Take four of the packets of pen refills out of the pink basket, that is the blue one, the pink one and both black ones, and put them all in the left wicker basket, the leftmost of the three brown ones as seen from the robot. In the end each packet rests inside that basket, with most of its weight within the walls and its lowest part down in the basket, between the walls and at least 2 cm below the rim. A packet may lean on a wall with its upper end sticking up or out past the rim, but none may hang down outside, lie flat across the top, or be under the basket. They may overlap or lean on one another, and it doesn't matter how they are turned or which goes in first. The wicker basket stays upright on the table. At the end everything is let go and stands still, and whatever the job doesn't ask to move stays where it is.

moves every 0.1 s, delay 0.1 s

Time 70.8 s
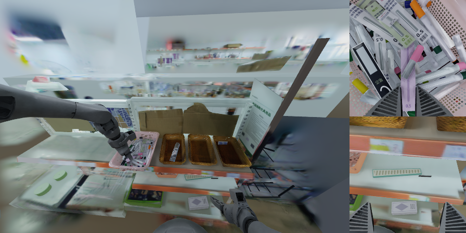C532 R562678320500576564600499502119e553584187 L418652368501599517574511434023e397506302 E500530

L502494493508504514500
L501495493506504513500
L499494491501502509500
L497492491496501506500
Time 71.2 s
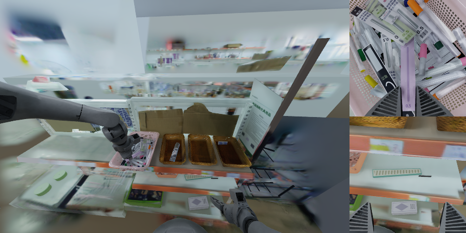C532 R562678320500576564600499502119e553584187 L418650366483595527568531434023e399505303 E500530

L493489493492500501500
L491488495489499497500
L489488498490497497500
L490489499491497497500
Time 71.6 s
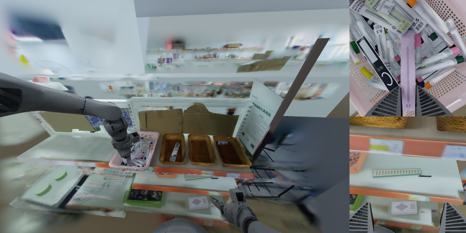C532 R562678320500576564600499502119e553584187 L417647362484598515569522431023e402502304 E500530

L492491498492497497500
L491491498492497497500
L490491496493498498500
L488491494494499499500e510489503
